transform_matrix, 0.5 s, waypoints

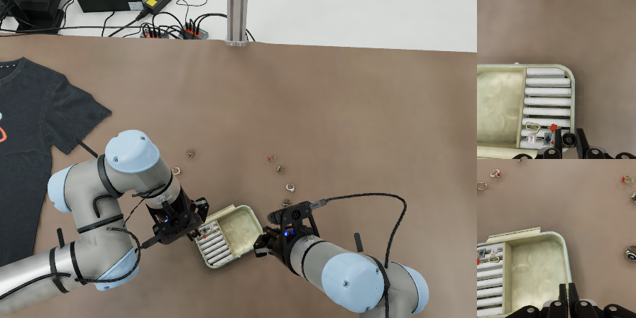R 360 -113 88, 40 30 -86, 38 -91 -14, 6. L 355 61 69, -27 -29 -92, -52 85 -11, 18. Camera 211 -28 844, 40 -1 -92, 3 -100 3
right matrix: 0.832 0.379 0.405 0.360 0.270 -0.914 0.302 -0.113 0.484 -0.142 -0.863 0.088; gripper: 0.006
left matrix: -0.808 -0.523 -0.272 0.355 -0.451 0.846 -0.285 0.061 0.379 -0.108 -0.919 0.069; gripper: 0.018

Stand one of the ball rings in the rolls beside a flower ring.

right matrix: 0.736 0.442 0.513 0.355 0.312 -0.894 0.322 -0.102 0.601 -0.077 -0.796 0.085; gripper: 0.000
left matrix: -0.642 -0.587 -0.493 0.354 -0.473 0.809 -0.348 0.048 0.603 0.010 -0.798 0.066; gripper: 0.000
